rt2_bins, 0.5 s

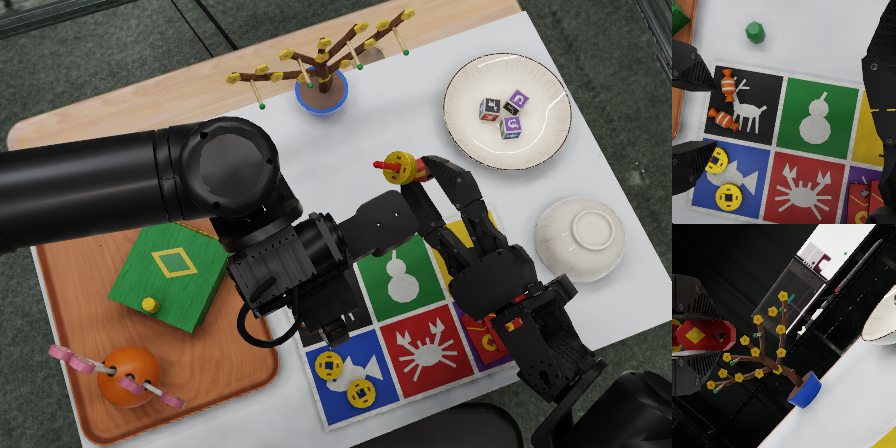R 404 -63 166, 87 50 0, -38 66 -64, 28. L 261 59 99, -1 0 -100, -88 -47 1, 48. Camera 150 39 877, 26 0 -96, -1 -100 0

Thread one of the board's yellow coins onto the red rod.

0 128 128 128 128 128 128 255 96 122 112 128 126 99 142
